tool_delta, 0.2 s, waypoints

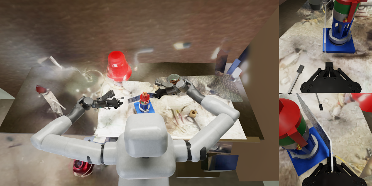R 104 1019 599, -71 69 17, 23 0 97, 3. L -142 1012 525, 82 50 28, 33 0 -95, 0. Camera 1135, -1 86 52, 100 1 0

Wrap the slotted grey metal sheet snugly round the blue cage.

R500499500500500500497 L500500500500500500500
